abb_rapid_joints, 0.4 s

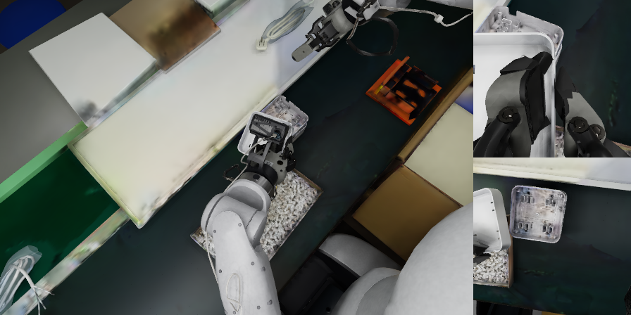R joints -15 -22 32 -120 -12 44 78, 439 -256 306, 46 11 -88, 10 -99 -7, 120. L joints 75 -87 -58 -92 68 -40 -33, 360 -131 149, 22 -91 -35, -94 -29 17, 2. Camera 254 143 767, 24 -25 -94, -72 -69 0
T_ROB_R: MoveAbsJ [-14.8,-22.5,32.3,-120.0,-11.8,44.0,77.9], vmax, fine, tool0;
T_ROB_R: g_MoveTo 120.0;
T_ROB_L: MoveAbsJ [74.8,-86.6,-57.7,-91.7,67.9,-39.7,-32.7], vmax, fine, tool0;
T_ROB_L: g_MoveTo 2.0;

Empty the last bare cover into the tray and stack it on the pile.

T_ROB_R: g_MoveTo 120.6;
T_ROB_L: MoveAbsJ [59.0,-93.2,-48.8,-78.0,69.1,-43.4,-40.1], vmax, fine, tool0;
T_ROB_L: g_MoveTo 0.0;
